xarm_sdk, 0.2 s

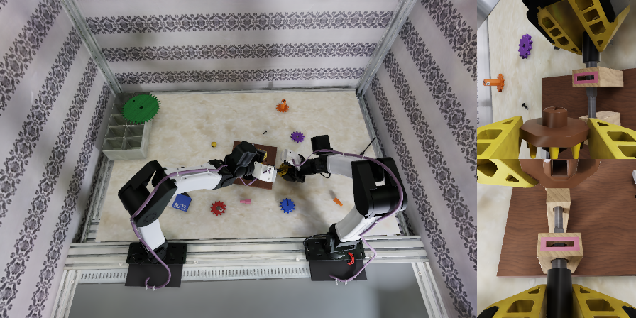R 285 -146 52, 17 78 -60, 98 -22 -1, 15. L 297 -69 106, 49 -62 -61, -68 17 -72, 44. Camera -177 22 957, 50 0 -87, -2 -100 -1
right.set_servo_cartesian([284.9, -145.6, 51.6, -179.5, -53.0, 77.0])
right.set_gripper_position(140)
left.set_servo_cartesian([296.8, -69.1, 105.6, -130.6, -19.6, -125.4])
left.set_gripper_position(404)

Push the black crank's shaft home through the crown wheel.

right.set_servo_cartesian([284.9, -147.3, 49.8, -183.0, -53.0, 80.4])
right.set_gripper_position(0)
left.set_gripper_position(310)
